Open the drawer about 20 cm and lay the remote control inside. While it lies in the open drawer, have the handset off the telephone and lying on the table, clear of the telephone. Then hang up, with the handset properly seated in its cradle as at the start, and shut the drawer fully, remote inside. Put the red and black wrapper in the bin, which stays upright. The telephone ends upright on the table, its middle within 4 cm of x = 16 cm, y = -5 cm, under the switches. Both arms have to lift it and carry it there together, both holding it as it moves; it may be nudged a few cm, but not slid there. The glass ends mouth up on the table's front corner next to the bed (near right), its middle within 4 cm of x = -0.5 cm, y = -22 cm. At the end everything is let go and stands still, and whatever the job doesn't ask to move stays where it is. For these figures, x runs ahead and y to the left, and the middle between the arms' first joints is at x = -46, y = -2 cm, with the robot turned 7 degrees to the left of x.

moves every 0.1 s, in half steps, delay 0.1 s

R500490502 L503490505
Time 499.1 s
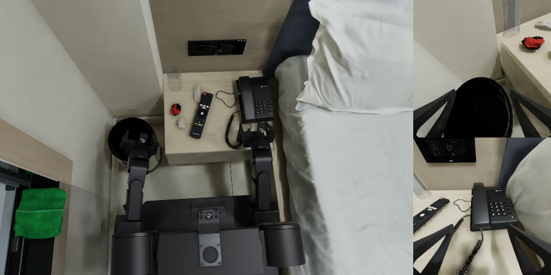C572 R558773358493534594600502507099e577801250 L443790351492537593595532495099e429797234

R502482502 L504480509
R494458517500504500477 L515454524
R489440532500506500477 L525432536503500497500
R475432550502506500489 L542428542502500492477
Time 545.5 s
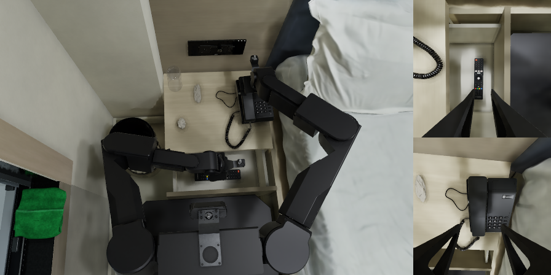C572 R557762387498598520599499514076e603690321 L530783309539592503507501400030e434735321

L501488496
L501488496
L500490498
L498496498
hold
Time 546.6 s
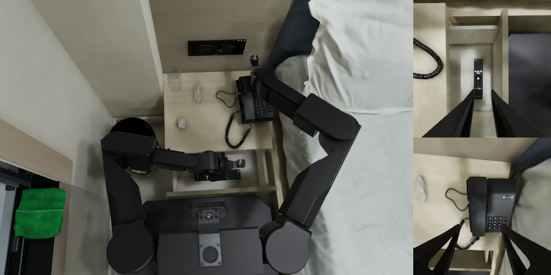C572 R557762387498598520599499514076e603690321 L530782308540592503506501400030e434734321

R490548498
R489566495
R487570495498502500500 Le501486504
R484562497 Le503484505
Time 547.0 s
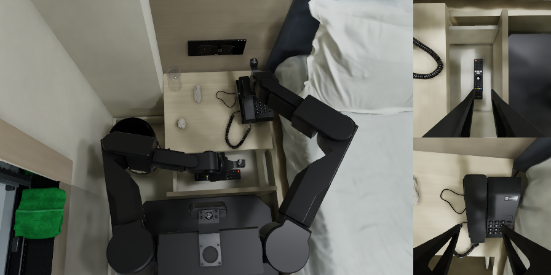C572 R557770387498598521599499512076e602694322 L530781308540591503506500400030e434734321

R480556496
R484542499 L501506496
R486536499 L501504496
R486526497
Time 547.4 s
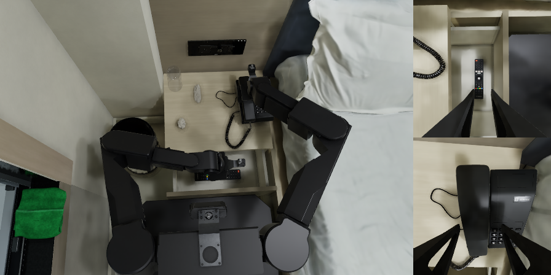C572 R557778387499598521599499511076e601699324 L530781309540592503506501400030e434732321

R486520497
R486512497498498500460
R486510499498498500460
R486510499498498500468
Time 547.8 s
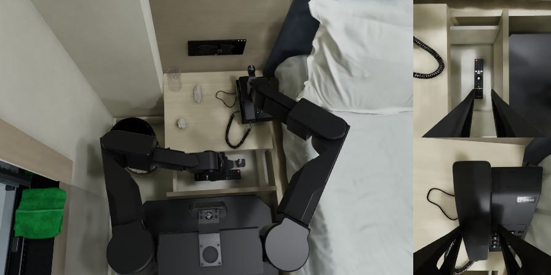C572 R556780387498598521599499512054e601700324 L530781309540592503506501400030e434732321

R494510499500500500485
R496508499500500500485
R497510497498500500485
R497498497
R497486497
R495462497500496500490
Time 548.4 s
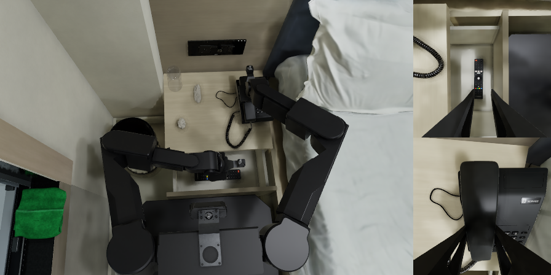C572 R555780387498598520599499512046e600700324 L530781309540592503506501400030e434732321

R491440494
R478432489504484499490
R469442481502476498490
R463472463498468498490 Le502490502
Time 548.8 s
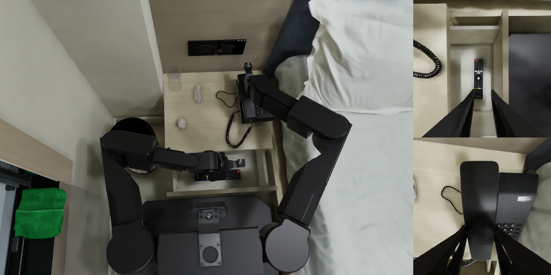C572 R552772385497598519598499518046e600696324 L530781309540592503506501400030e434732322

R460492456498462498490 Le502490502
R456496449497460497490
R456494449497460497490 L502498502
R453490453498460498490
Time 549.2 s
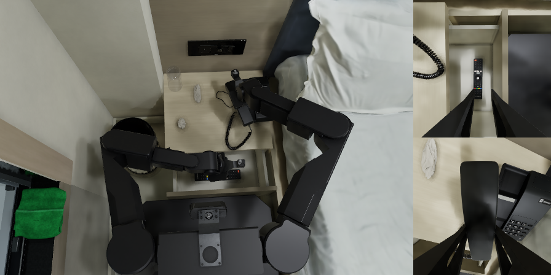C572 R544772377494599515591498542046e600693323 L530782308540592502506500400030e434731322

R449492452498460498490
R447494452498458498490
R441494450499456496490
R440494448499458496490
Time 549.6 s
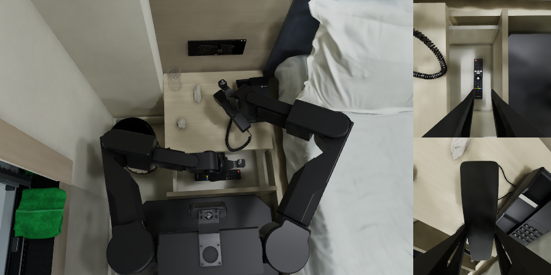C572 R536773368492599512576499565046e599692324 L530781308540592503506500400030e434731322

R442494448498458498490
R444494449498456498490
R445494451499458496490
R446494449499458496490
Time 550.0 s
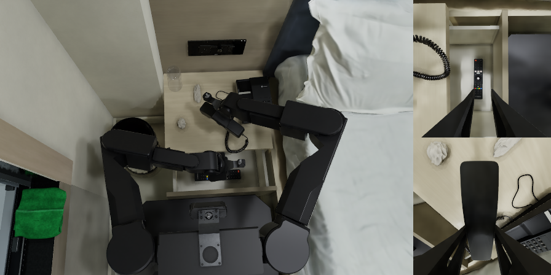C572 R526774359491599507555499583046e594691325 L530781308540592503506500400030e434731322

R444496449498456498490e469500512
R448498450498458498490e469502512
R443498451496460499490
R449516454497458497490
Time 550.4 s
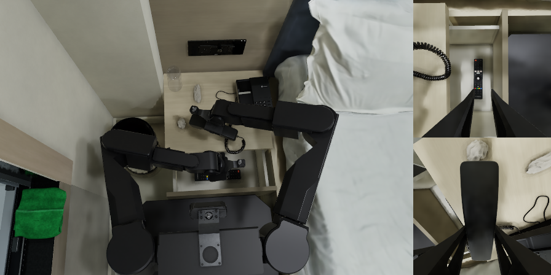C572 R517774350492600503530499595046e588692328 L530781308540592503506500400030e434731322

R455530461498458500490
R473550474498466500490
R490562490498476498490
R497552495498486498490e490542510
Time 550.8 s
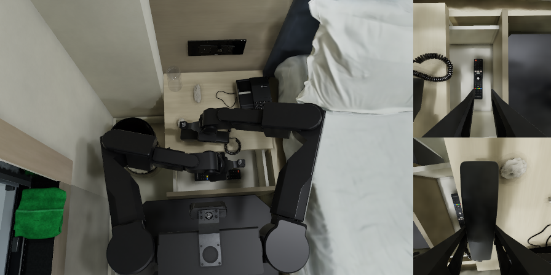C572 R510781344492600500503500600046e581695330 L530781308540592503506500400030e434731322

R498538498500492498490e497538505
R495518497
R493504503
R496502501500500502527
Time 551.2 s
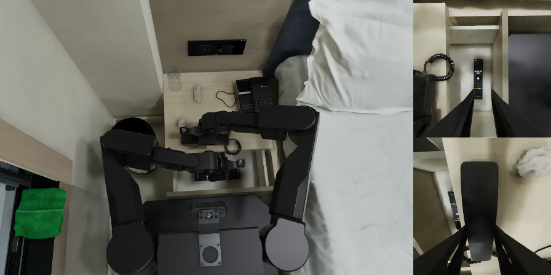C572 R510788343494600499498501600046e580701331 L530781308540592503506500400030e434731322

R496502501500500502527
R496502499500500500521
R496498499
R496496499
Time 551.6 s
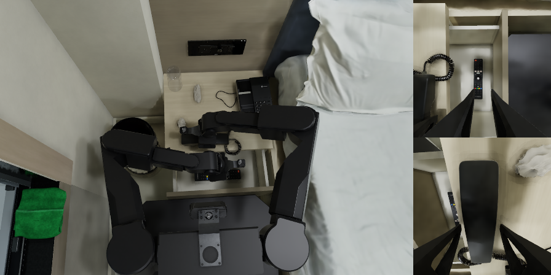C572 R510789343493600499499501600071e580702332 L530781308540592503506500400030e434731322

R496496499
R496496499
R496486499500502500500
R496474499500504500500
R496448499500512502500
R500424500502518502500
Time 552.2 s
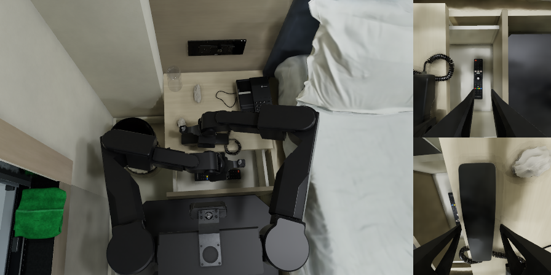C572 R510787343494600499502502600071e580701331 L530781308540592503506500400030e434731322

R502442502503510503500
R518452512502516502525
R535456520500528500525
R551458538502534502514 L503498507500496498500
